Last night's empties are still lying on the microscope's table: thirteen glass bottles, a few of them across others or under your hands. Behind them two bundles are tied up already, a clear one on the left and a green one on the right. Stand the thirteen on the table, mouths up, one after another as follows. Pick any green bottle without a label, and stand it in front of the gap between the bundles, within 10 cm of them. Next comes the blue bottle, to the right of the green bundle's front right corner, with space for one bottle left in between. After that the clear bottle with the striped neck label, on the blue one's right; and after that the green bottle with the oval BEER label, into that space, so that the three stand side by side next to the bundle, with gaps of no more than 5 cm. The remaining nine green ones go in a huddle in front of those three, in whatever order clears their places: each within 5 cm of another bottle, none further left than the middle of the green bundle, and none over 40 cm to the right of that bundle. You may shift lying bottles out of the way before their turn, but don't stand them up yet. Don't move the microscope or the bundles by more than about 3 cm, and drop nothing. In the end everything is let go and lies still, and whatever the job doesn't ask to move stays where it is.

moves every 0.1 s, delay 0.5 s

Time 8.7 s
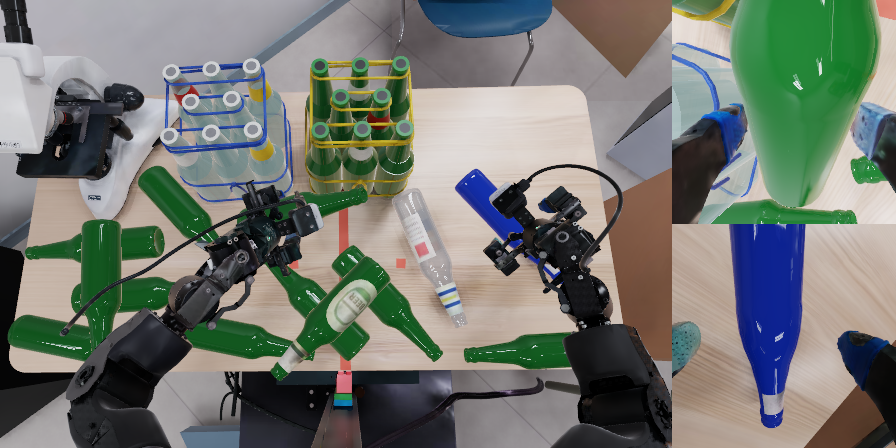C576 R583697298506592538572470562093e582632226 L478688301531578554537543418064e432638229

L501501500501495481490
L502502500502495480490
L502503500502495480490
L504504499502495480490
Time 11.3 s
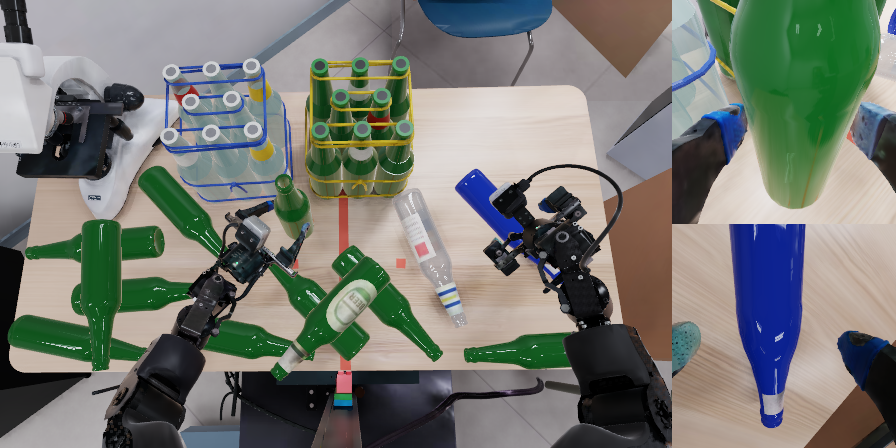C576 R583697298506592538572470562093e582632226 L481693303563520575577500436064e441647223

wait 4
L499501500500500500530
L499501500500500500530
L499500501500500501524
L497499502500499501506
L497500502
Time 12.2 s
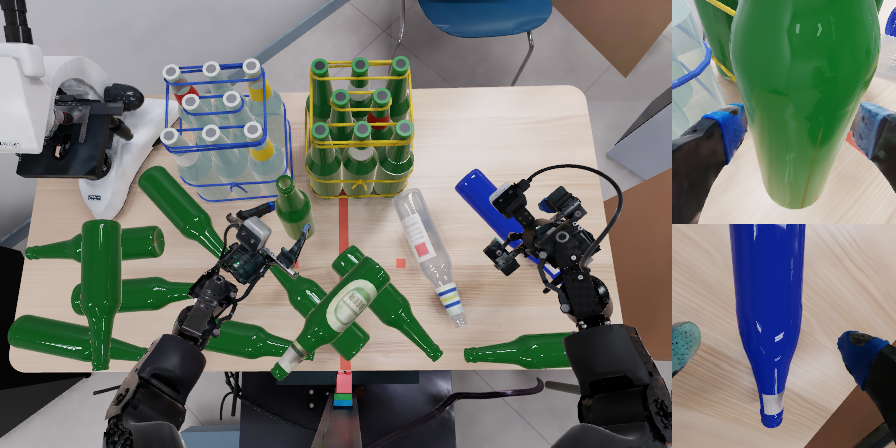C576 R583697298506592538572470562093e582632226 L481693303563520575576500435064e441647223

L498500502
L499500501
R501513507 L492497493
R502527513 L485495485
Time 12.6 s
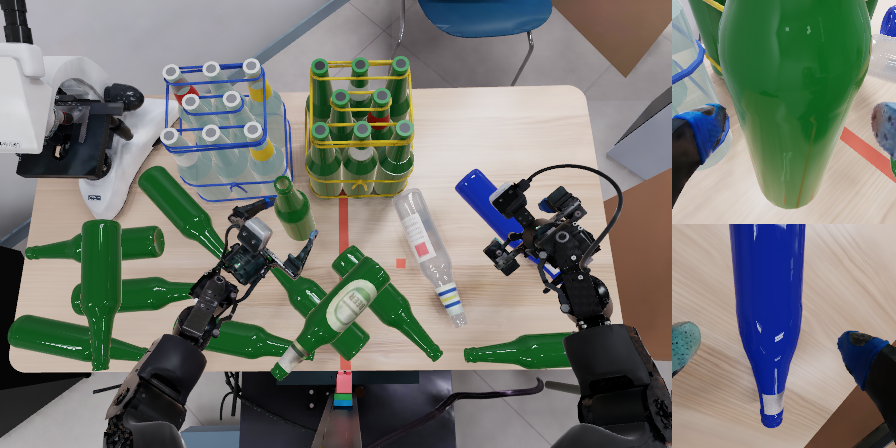C576 R583697298506592538572470562093e582632226 L482693302565520574575499434091e441647223

R500531512 L482496483
R501529509 L486495476497501502500
R503526510 L489491470495502503500
R502522506 L491492472495502503500
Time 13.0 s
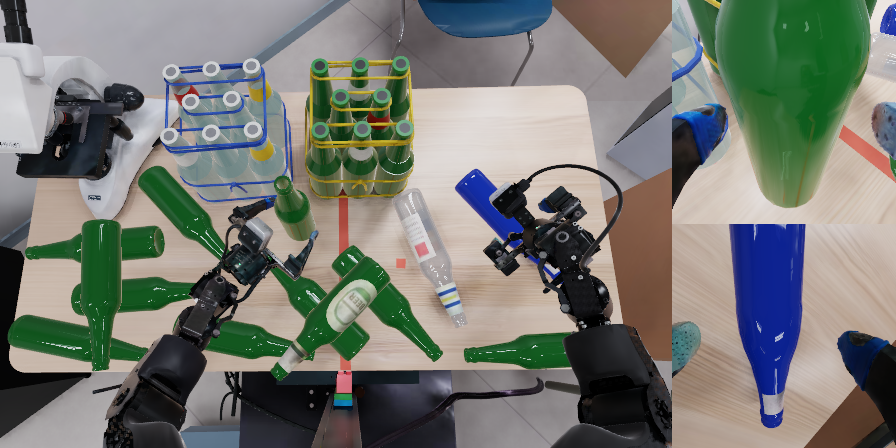C576 R584698300507592539572468561093e580633228 L482692301565520574575499434091e439646221

R501511501 L498491471493502504500
R502503498 L504490468491502505500
L507488464491503505500
L505492477495502503500
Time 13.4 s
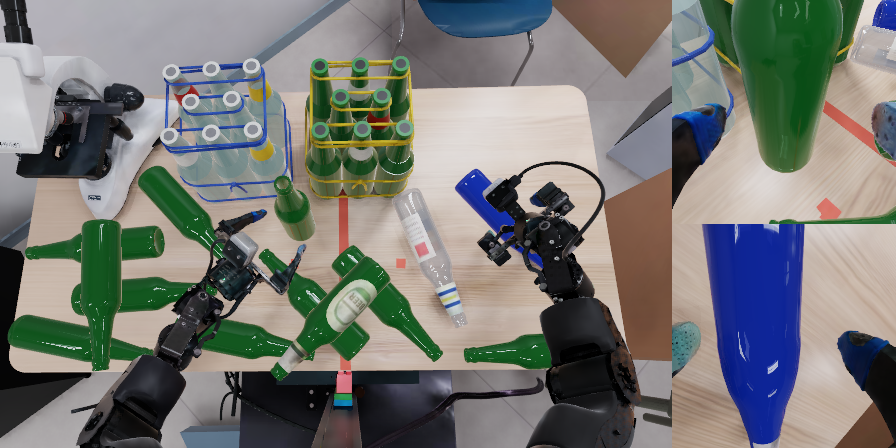C576 R584709305506592540572469561093e573635236 L476690292565525572575498434091e432643213

L506492477494502503500
L506492471490502505500
L510489464489504506500
L508492479494502503500
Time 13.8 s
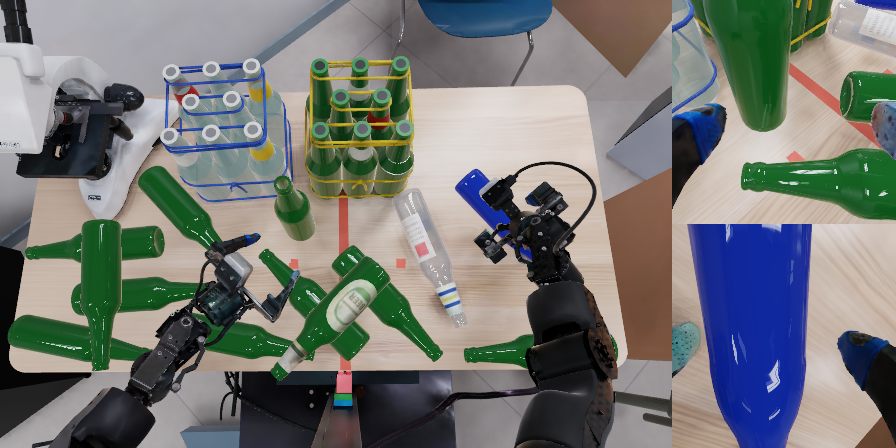C576 R584712306506592539573470561093e569635241 L476687279564537567574495433091e424636205

L508493478494502503500
L507494471491501506500
L512492465490503506500
L508494479494502502500
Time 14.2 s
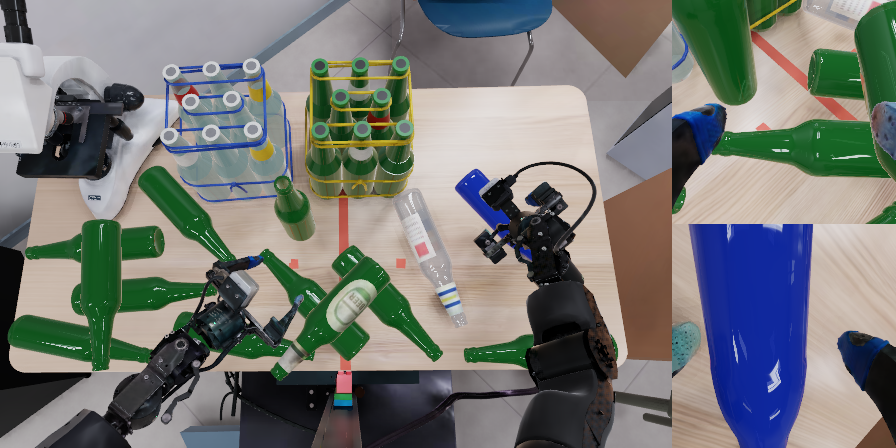C576 R584712306506592539573470561093e569635241 L478684268563549560572491431091e419629201

L507496483494501502500
L505500481493501505500
L509497480493502504500
L506498483494501503500e501500495
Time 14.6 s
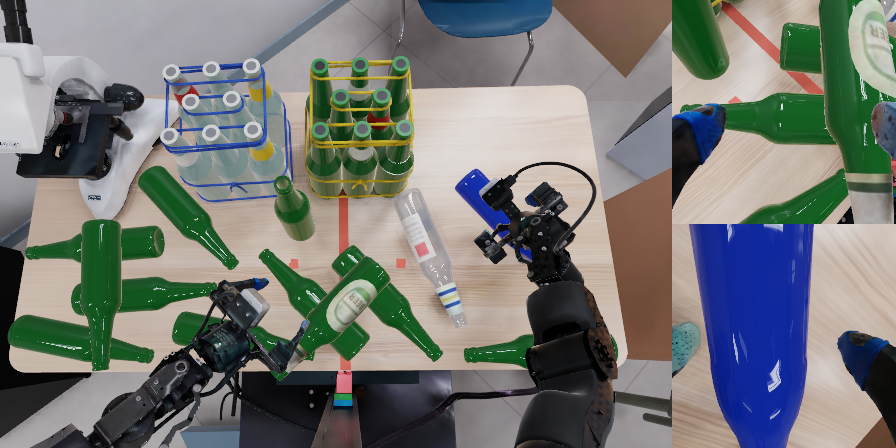C576 R584712305506592538573470562093e569635241 L481682258560560553572489431091e416623199

L504498489497501502500e501500495
L505502495498501501500
L506504498498500501500
L507505499498500501500
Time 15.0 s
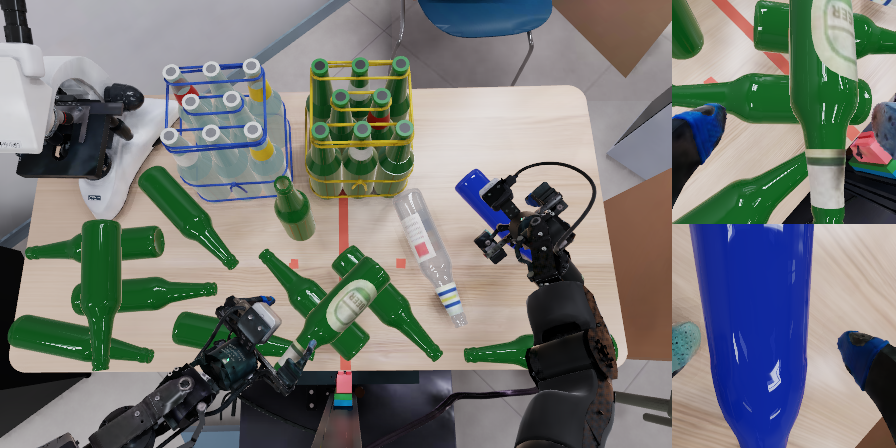C576 R584712305506592538573470562093e569635241 L484681251558567546571486431091e415620199

Re503496503 L506505499498500502500
Re503496503 L505505500
R503500500 L505504500499500501500
L504503500
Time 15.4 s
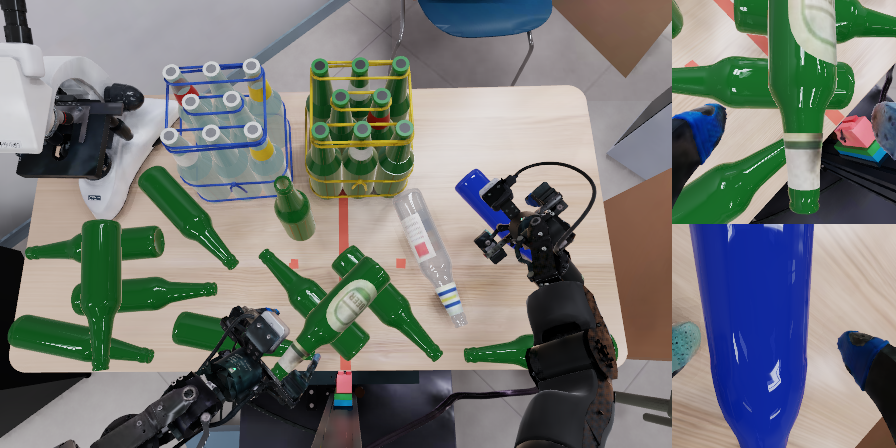C576 R584712305506592538573470562093e569635241 L486681248557570542571484431091e416621198

R498500501 L502501501
R498500501
hold
hold
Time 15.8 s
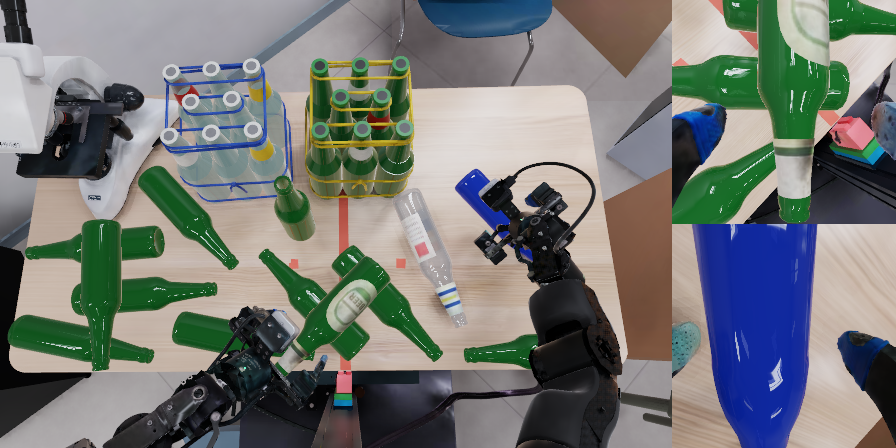C576 R585712305507592538572470563093e570634241 L488683247556572540571483431091e418625197

hold
hold
hold
R500500500500500500460
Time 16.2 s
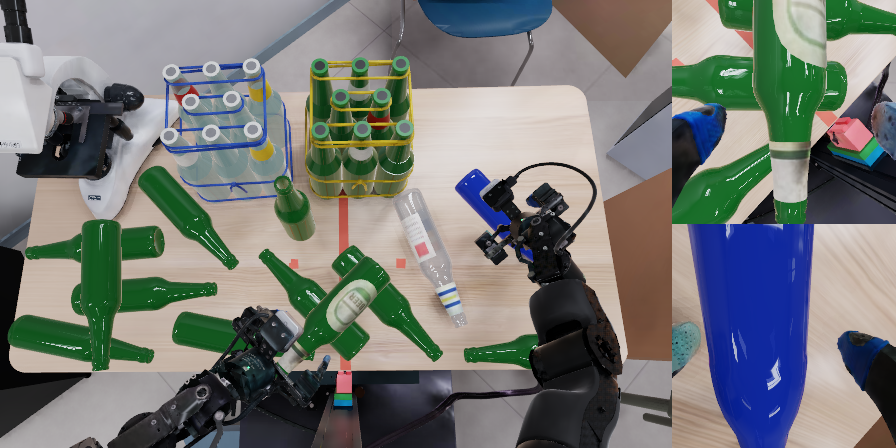C576 R584712305506592538573470562093e570634241 L489683247556572540571483431091e418626197

R500500500500500500460
R500500500500500500460
R501500501500500500460
R500500501500500500460
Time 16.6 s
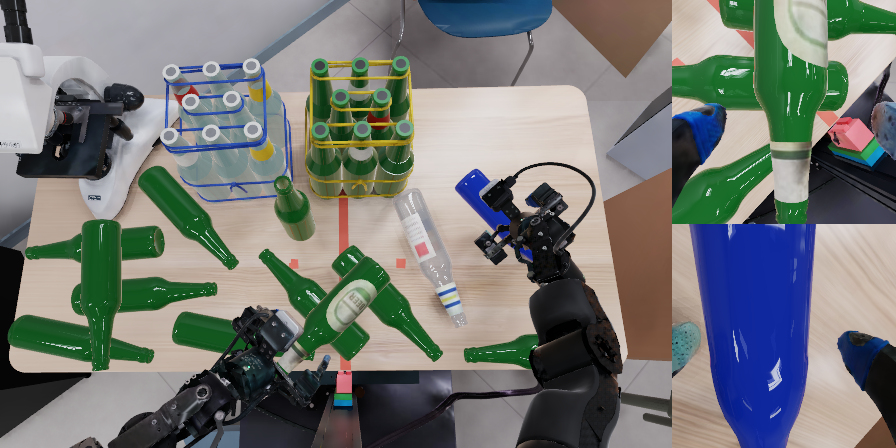C576 R584712305506592538573470562093e570634241 L489683247556572540571483431091e419626197

R501499500500500500460
R500485499501498497490
R500471498501496494490
R499470504503491490490
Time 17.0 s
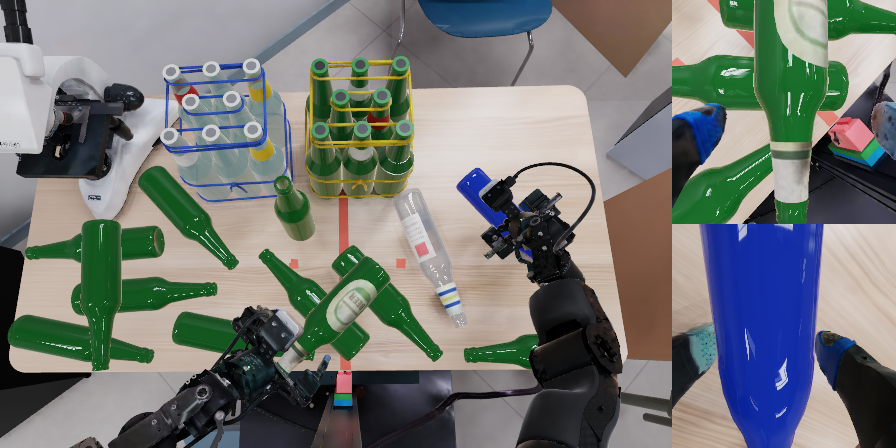C576 R584712305506592538573470562061e570634241 L489683247556572540571483431091e419626197

R496477512504487488490
R494485510503486486490
R496488509502487485490
R500491507502493491490
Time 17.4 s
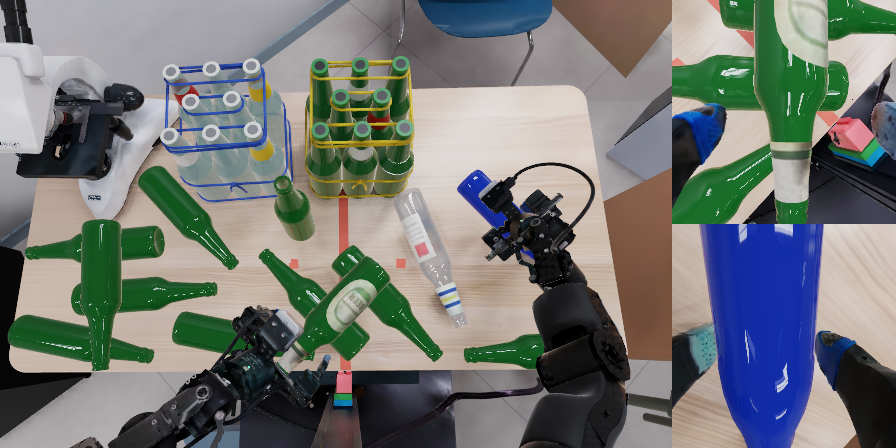C576 R585708302510593535569468564061e573633238 L489683247556572540571483431091e419626197

R501494504501498497490
R503495503
R503496503
R502496504
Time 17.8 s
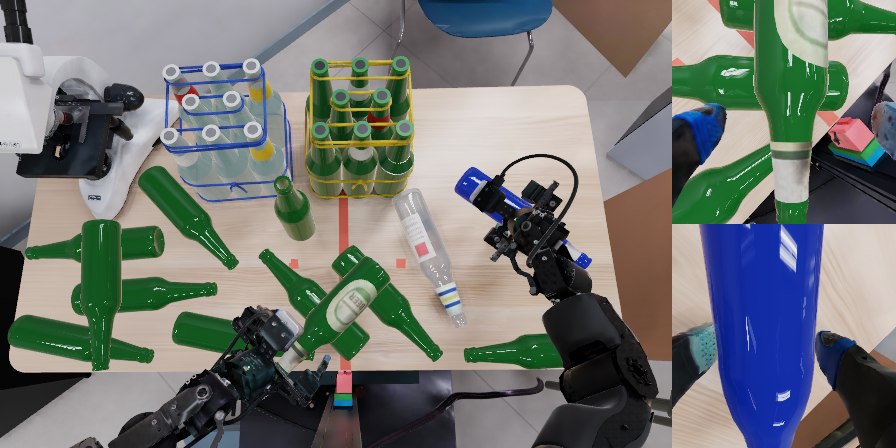C576 R584702306520588542549453574061e577632235 L489683247556572540571483431091e419626197

R502496504
R502497503
hold
hold
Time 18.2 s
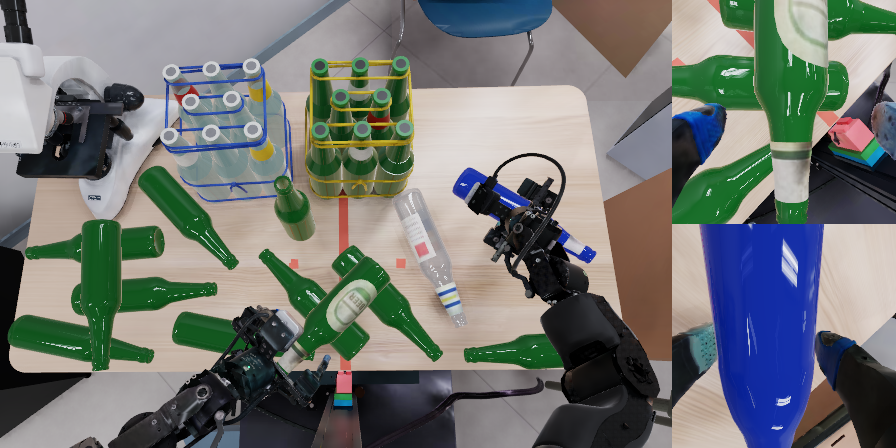C576 R583701306521588543547453574061e578632235 L489683247556572540571483431091e419626197

hold
R500496503501495494490
R499492506501489487490
R496491508501487485490
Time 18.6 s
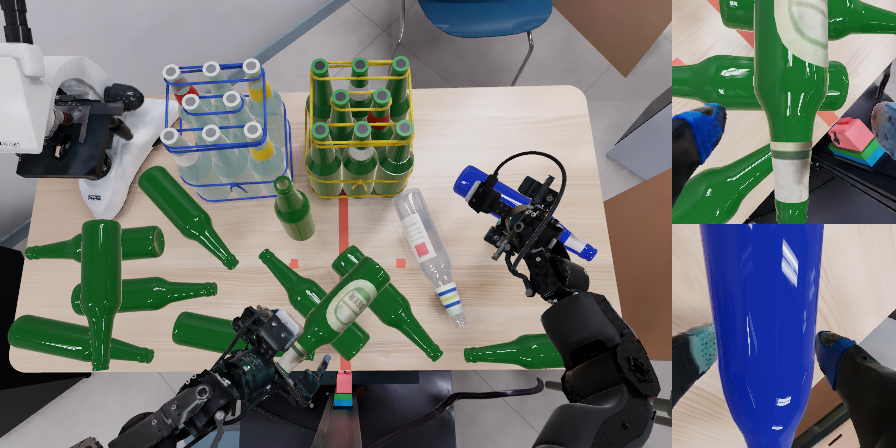C576 R584701307522587544546452574061e578631236 L489683247556572540571483431091e419626197

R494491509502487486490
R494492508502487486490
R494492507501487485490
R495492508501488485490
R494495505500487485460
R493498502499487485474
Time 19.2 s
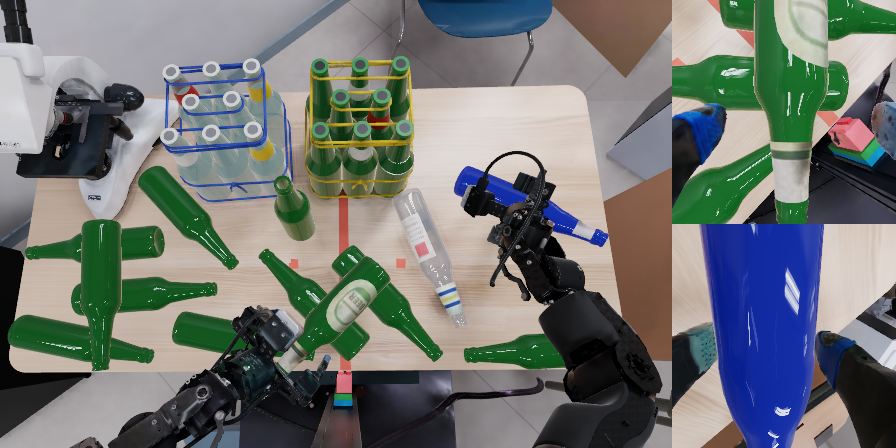C576 R584697310531581550523443578061e578631236 L489683247556572540571483431091e419626197

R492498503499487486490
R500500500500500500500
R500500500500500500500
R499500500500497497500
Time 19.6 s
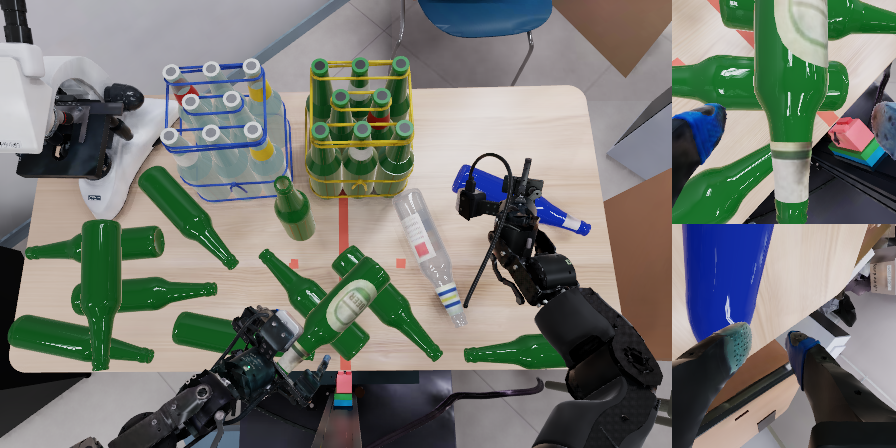C576 R584692315539570560496437577011e578630237 L489683247556572540571483431091e419626197

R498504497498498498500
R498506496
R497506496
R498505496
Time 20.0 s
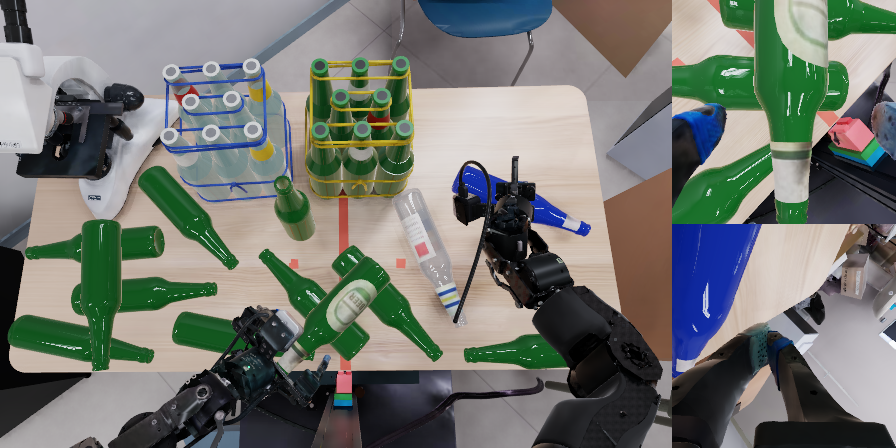C576 R583689317541565564484436575000e578629238 L489683247556572540571483431091e419626197

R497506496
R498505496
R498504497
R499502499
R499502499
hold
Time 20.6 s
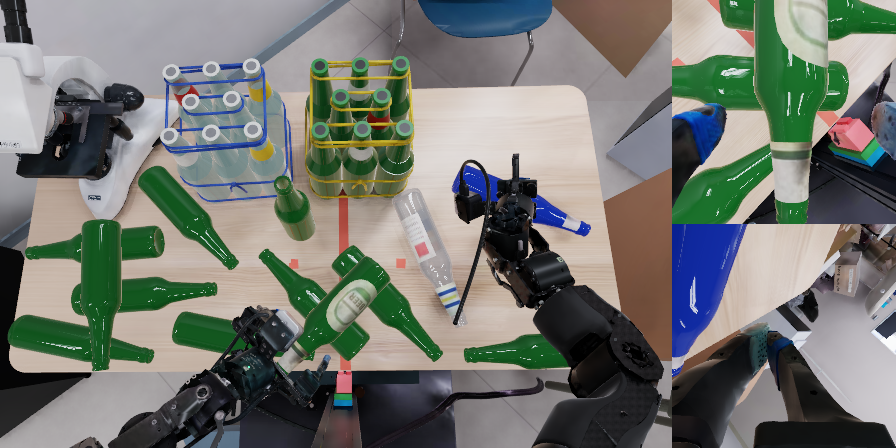C576 R583689317541564565482436575000e578629238 L489683247556572540571483431091e419626197

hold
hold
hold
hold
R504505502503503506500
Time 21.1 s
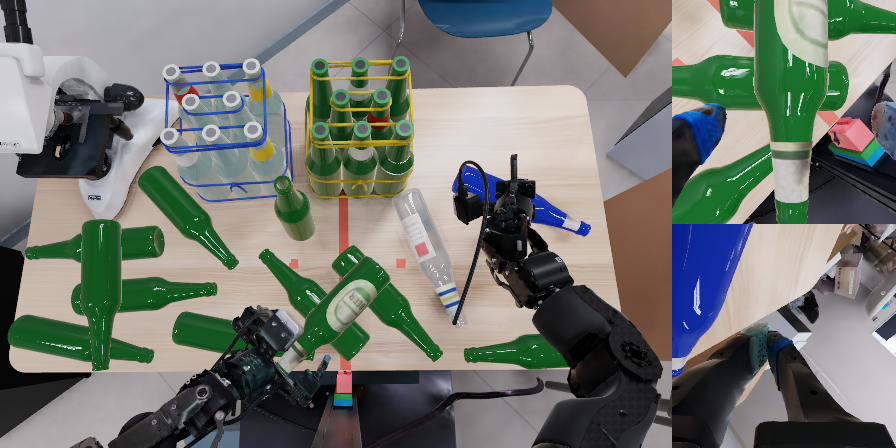C576 R583689317541564565482437575000e578629238 L489683247556572540571483431091e419626197

R507510504505507512500
R511512504506509513500
R512511506507509513500
R511512505506508514500
R512512505506509514500
R512511505506509513500
R511511505506508512500
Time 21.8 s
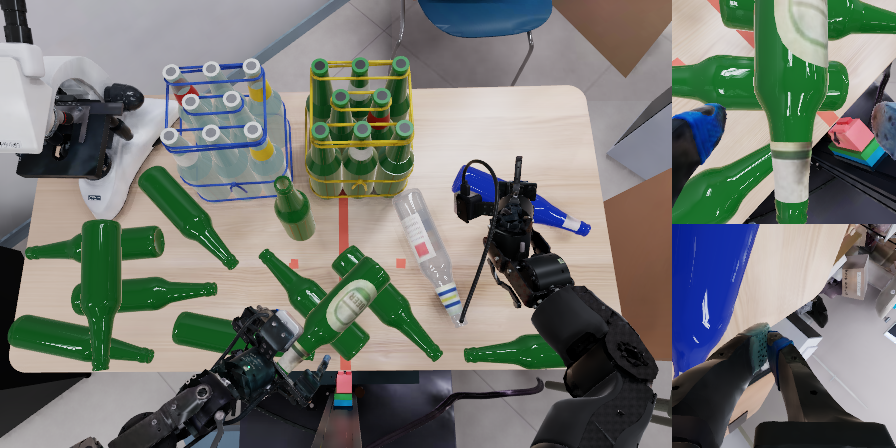C576 R584693318537566565495432573000e576630238 L489683247556572540571483431091e419626197

R508510504504505507500
R506510503502503502500
R503508504
R502507503
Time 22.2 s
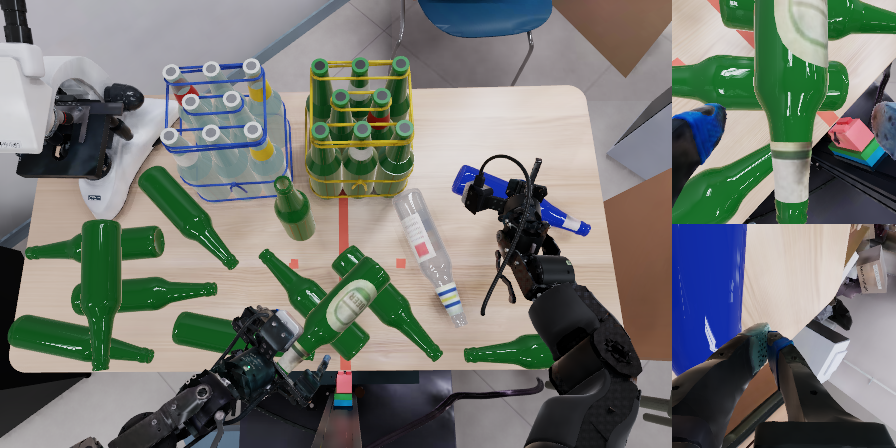C576 R587699319530568566516428567000e573633240 L489683247556572540571483431091e419626197

R501504496
R498501492
R496502488
R495503486
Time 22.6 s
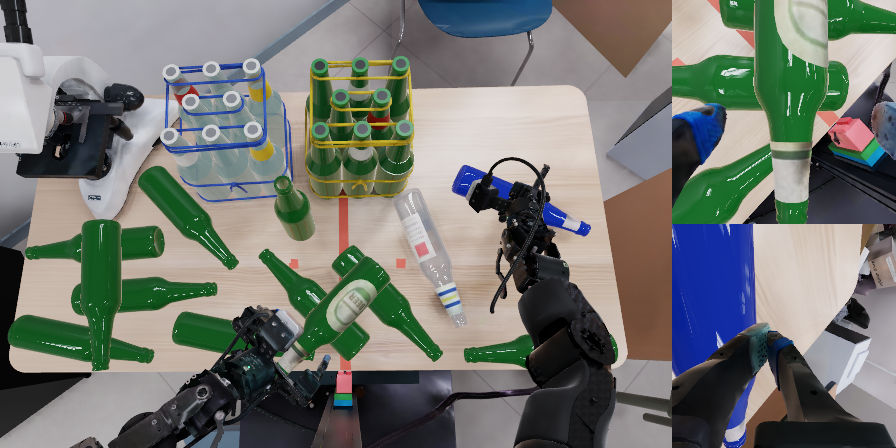C576 R589703321528568568525427563000e568634242 L489683247556572540571483431091e419626197

R494504485
R494505485
R494505484
R494506483
